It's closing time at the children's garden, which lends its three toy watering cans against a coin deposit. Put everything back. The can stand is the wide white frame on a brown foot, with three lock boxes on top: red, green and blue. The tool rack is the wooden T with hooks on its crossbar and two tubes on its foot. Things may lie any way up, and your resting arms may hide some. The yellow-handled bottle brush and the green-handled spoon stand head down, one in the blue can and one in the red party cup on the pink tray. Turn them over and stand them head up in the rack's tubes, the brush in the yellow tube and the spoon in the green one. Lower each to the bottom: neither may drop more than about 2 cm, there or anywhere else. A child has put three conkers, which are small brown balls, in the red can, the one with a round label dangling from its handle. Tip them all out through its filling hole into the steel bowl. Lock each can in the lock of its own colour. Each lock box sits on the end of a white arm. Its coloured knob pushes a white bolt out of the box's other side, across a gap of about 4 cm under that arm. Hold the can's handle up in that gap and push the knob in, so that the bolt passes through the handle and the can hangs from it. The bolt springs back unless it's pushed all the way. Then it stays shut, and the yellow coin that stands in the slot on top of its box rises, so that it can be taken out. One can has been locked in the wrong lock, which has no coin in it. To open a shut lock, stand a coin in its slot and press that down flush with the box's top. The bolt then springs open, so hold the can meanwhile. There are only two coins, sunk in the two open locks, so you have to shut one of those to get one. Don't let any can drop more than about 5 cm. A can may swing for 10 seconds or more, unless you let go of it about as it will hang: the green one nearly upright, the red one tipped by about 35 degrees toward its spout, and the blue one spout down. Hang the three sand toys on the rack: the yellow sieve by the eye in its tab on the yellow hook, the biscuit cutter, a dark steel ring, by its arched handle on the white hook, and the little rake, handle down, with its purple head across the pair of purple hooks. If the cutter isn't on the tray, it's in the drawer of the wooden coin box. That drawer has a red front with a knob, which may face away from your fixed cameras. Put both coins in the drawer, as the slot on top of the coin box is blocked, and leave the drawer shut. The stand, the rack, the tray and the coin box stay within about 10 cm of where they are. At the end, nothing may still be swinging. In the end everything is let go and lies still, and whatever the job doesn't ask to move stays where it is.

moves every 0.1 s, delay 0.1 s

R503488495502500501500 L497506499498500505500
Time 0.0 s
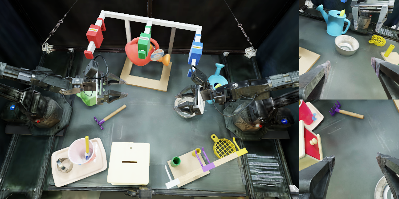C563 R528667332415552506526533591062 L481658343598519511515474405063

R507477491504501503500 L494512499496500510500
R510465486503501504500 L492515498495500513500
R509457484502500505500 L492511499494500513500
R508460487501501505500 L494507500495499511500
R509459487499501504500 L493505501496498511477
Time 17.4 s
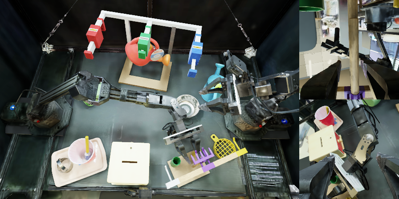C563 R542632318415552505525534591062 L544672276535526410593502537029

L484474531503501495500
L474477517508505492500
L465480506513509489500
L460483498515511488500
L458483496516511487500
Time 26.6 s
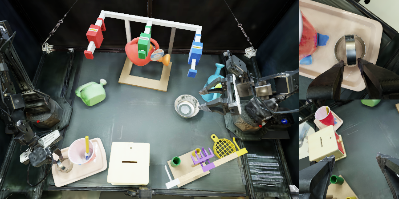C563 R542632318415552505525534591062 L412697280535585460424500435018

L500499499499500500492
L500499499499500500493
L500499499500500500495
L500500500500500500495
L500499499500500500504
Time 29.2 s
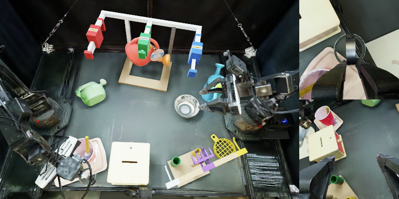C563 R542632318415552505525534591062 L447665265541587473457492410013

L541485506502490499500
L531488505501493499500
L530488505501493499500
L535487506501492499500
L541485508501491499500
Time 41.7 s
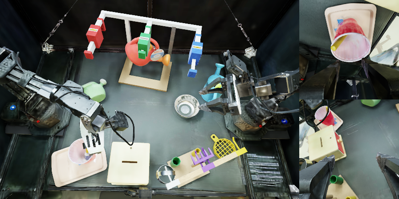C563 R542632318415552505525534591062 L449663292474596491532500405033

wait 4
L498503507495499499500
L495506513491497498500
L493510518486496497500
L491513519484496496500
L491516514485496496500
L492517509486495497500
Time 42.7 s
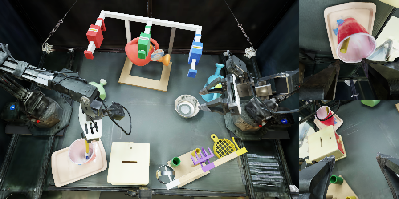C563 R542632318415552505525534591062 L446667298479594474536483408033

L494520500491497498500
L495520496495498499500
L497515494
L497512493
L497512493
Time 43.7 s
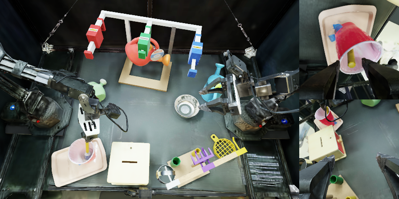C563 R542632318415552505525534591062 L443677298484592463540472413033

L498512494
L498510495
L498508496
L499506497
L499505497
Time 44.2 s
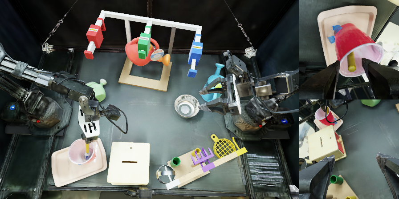C563 R542632318415552505525534591062 L443679297485592463540471413033

L498506497500502502467
L499504498500502501467
L499502499500501500480
L500501499500500500489
L500501499500500500489
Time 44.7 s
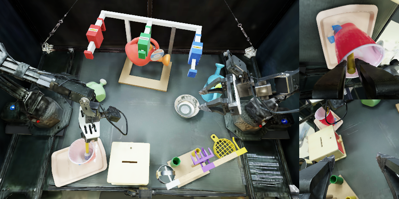C563 R542632318415552505525534591062 L442680296483591463539472412012

L500501500500500500489
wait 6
R499497498503497500500 L500488500
R497493497507493501500 L500476500
R495489494511489501500 L501464500
R492484494513487502500 L503457499
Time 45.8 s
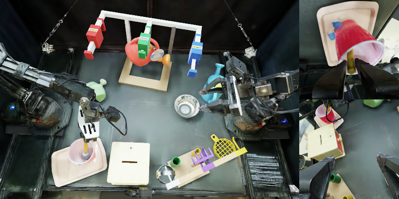C563 R542632317414552503520527594062 L441677296481591464539473412012

R491482493514486503500 L503455499
R490481493514486504500 L503455500
R491482493514486504476 L503455500
R491483494514486503476 L502456499
R490483494514487503486 L504457500499499498490
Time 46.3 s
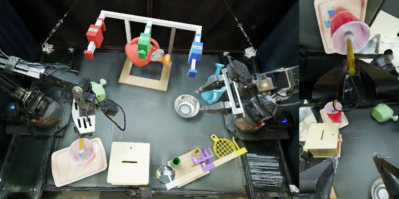C563 R539626314413549495496503600046 L442661296480591464539473412012

R490484494514487503500 L506457500497498497490
R490485493515487504500 L515464499491495496490
R490486494515487504500 L523470500485491495490
R490487493515486504500 L527476502482489494490
R489488494514487503500 L529481502480489493490
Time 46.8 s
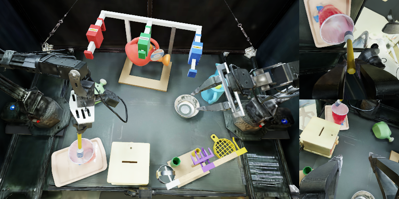C563 R535622311413549488474476593039 L446649296485587453543463418012

R488488495514487503500 L528484501479489492490
R488489495514487503500 L526486501479489493490
R488490495514488503500 L524489502479489493490
R488491494514487503500 L524491502479490493490
R488493494514487503500 L523491503479490493490
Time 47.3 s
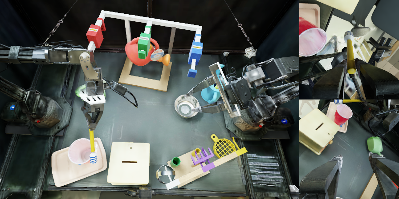C563 R530619308415550482455451575039 L457644296502569428549436440012

R488494495514487503500 L523492504479489494490
R488495495514487502500 L523492504479489494490
R487496495513487502500 L523493505478489494490
R487497495513486502500 L523492505478489494490
R486498495513486502500 L522493506479489494490
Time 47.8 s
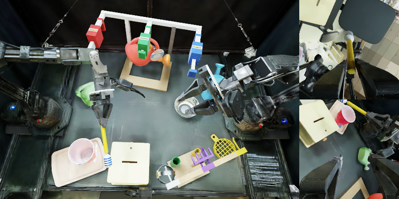C563 R525620306419553477443435550039 L466643297517546413549420467012

R486498494512486503500 L522493506479488494490
R486499493512486503500 L522492507479488493490
R486500493511486503500 L522492508479488493490
R485500493511486503500 L521493509479488493490
R486500494509488503500 L521493509479488493490
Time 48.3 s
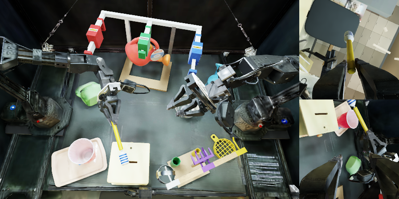C563 R518624302424558471436424514039 L476643299536514408544410504012

R487499495508489504500 L520492510479488493490
R490497496506492504500 L519492510479487493490
R491496496504494503500 L519491510479487492490
R494494498501497503500 L517491509481488492490
R497492498499498503500 L513492506483490493490
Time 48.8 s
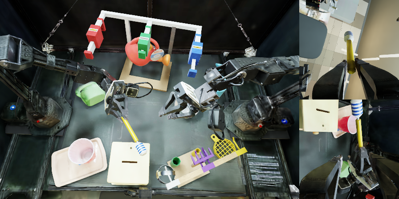C563 R513627300428561467437422493039 L484643303553484417531413537012

R498491499499499503500 L510491505487492494490
R499490500 L508492505489493494490
R500491500 L507492505490493494490
R500490501498501502500 L506493505491494495490
R500490500498501502500 L505492504492494495490
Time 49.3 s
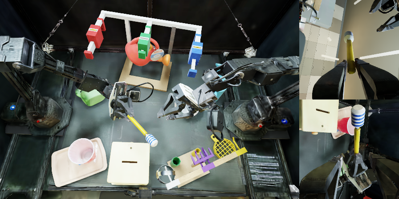C563 R512627300428561467438422491039 L489642305560468427521418553012

R500492501 L505492504493494494490
R501494500 L503492503494495495490
R501495501 L502493503496497496490
R501498500 L500493502497498497490
L499493502498499497490
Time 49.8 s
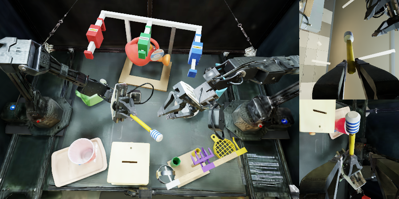C563 R512625300427559466439421492039 L491642306564460435513422562011

L498493501499500497490
L498493500499500497490
L499494501
L499495501
L499496500
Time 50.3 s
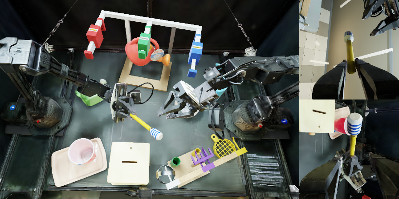C563 R512625300427559466440421493039 L491641306564458436512423563011

L500497500
L500497500
L500497500
L500497500
L499498500
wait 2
R492506495499500499500
R483512491499501498500
R485511492
R486511490
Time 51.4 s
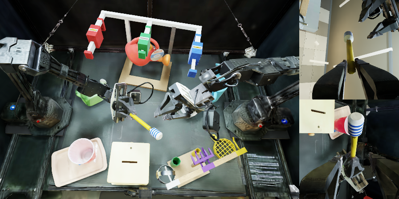C563 R509627299427560467438421495039 L491641306564457436511423563011

R486510490499500499500
R487511491
R488510491
R489507492
R491507493
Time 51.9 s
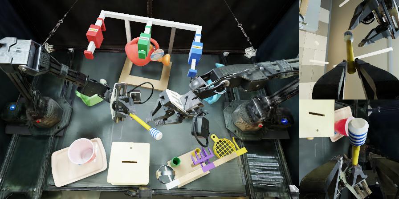C563 R504631297427560467437422496039 L491641306564457436511423563011

R492506494
R494503495
R495504494
R495504494
R494505494
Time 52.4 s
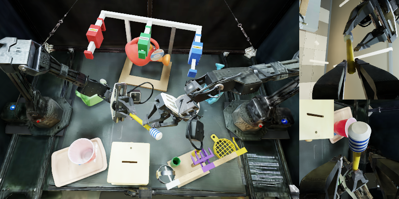C563 R501634295427560467437422496039 L491641306564457436511423563012

R495504495
R497502496
R498501496
R499501496
R499500496
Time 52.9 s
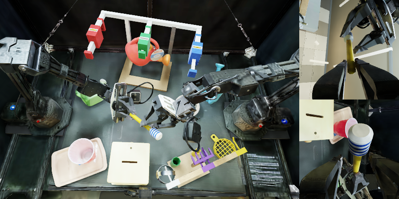C563 R499635295427560467437422496039 L491641306564457436511423563012

R500500496500499500461
R500500497500499500461
R500500498500500500475
R500501498500500500488
R500501499500500500489
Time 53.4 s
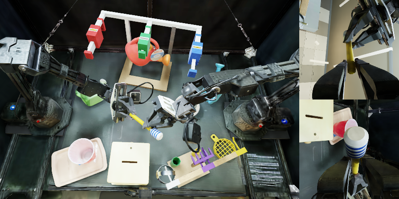C563 R499635294427560467437422496012 L491641306564457436511423563011

R501500499500500500489
R501500499
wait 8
L501500500500500500517
L501500500500500500517
L500500500500500500514
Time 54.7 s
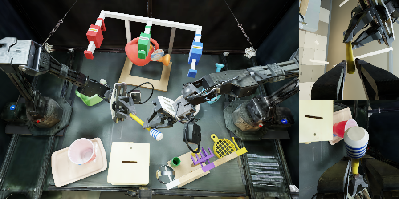C563 R499635294427560467438422496012 L491641306564457436511423563014

R500500503
R499501504
R499501504
R499500503
R499499503 L494505506
R499500502 L488509512
R499500502 L483514518
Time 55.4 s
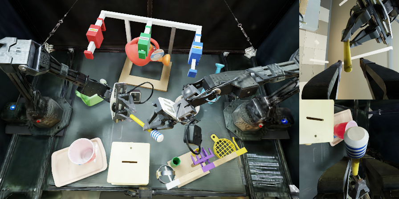C563 R500635293428560466438422495012 L490641307563457436511423563027

R499500502 L481516521
R510504502497500496490 L482517519
R521506503494499492490 L483519517
R532510503490498488490 L487517513500500503500
R538513503487498485490 L490514509499500503500
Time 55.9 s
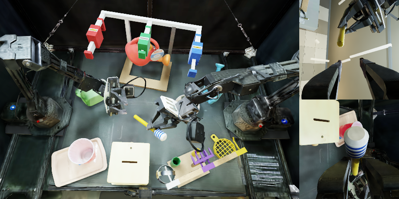C563 R504636294431563463433426499012 L483644315563456436509422562027

R527509501490499489490 L494512505499500503500
R528510500490499488490 L497510502499500503500
R534513499488498486490 L499509500499500503500
R526510499491498490490 L500509501499500503500
R527511500490498489490 L500509501499500503500
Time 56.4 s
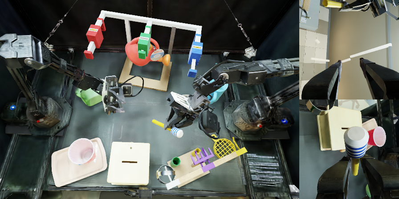C563 R516640295443567452421440509012 L481645316563456436509422562027

R533514499487497487490 L500508501499500503500
R526511499490497490490 L499506501
R526512499489498489490 L499504501
R532515497487497486490 L500502500
R537520496485497483490
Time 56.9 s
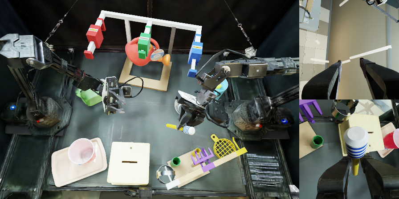C563 R527644296454567441413454516012 L481647317564457436511423563027

R536522495484496483490
R535524491484495482490
R533524490484495482490
R522517492489497488490
R518516491491497490490
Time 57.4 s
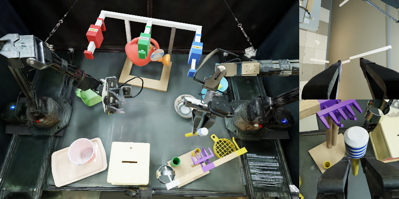C563 R543653294475560424403483519012 L481647317564457436511423563027

R517517489491496490490
R516516490492496491490
R513515491493497492490
R511512491494497494490
R510511492495497495490
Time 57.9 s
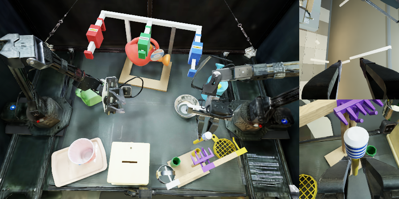C563 R549659291483555418402496517012 L481647317564457436511423563027

R509509492496497496490
R508508493496496496490
R508507493497496497490
R508508492497497497490
R508508492497497497490
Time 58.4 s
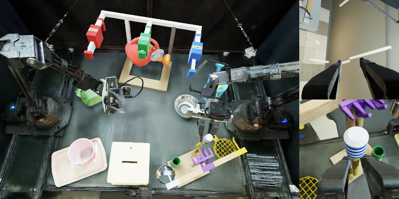C563 R552662289487552416401501516012 L481647317564457436511423563027

R506506492497497497490
R505503494498497498490
R505503494499497499490
R505503495499497499490
R505503495499497499490
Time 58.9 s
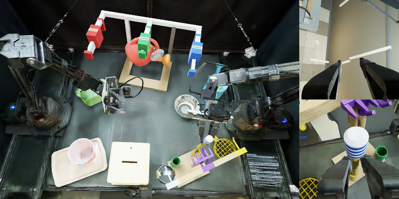C563 R552664288488551415401503516012 L481647317564457436511423563027

R504502496499497499490
R503502496499498499490
R502501497
R501500498
hold
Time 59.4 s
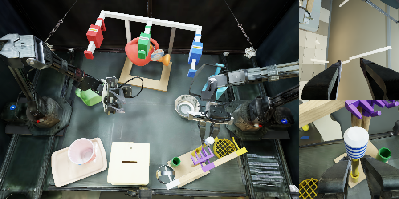C563 R553664287490551414401504514012 L481647317564457436511423563027

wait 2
R500503500
R500506500
R500508499499500500490
R499509499
R500509499
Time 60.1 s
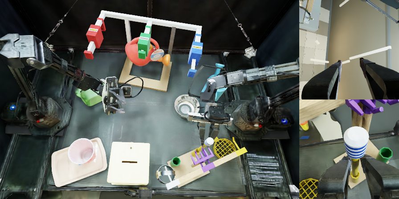C563 R553666287491550414401504513012 L481647317564457436511423563027

R500507499
R500504499
hold
hold
hold
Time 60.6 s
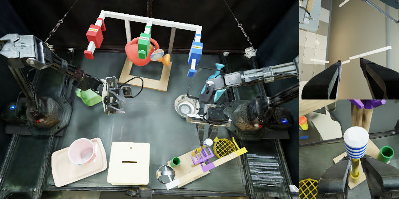C563 R553668286491550414401504513012 L481647317564457436511423563027

hold
R501504500
R500507500
R500509500
R500510500
R500515500
R500521500
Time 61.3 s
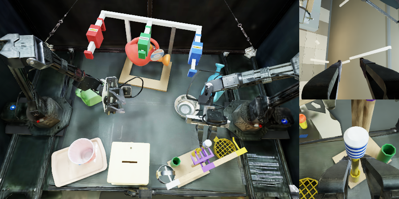C563 R553671286490550414401504513012 L481647317564457436511423563027

R500523500
R501521500
R501516500
R500512500
R500511500
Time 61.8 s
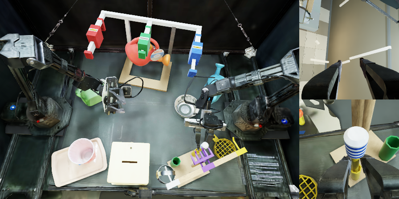C563 R553680286490550414401504513012 L481647317564457436511423563027

R500510500
R501509500
R501508500
R501508500
R501508500
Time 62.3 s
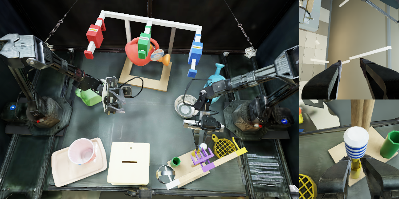C563 R553685286490550414401504513012 L481647317564457436511423563027

R501505500
R501502500
hold
hold
R501500500500500500516
R502500500500499500516
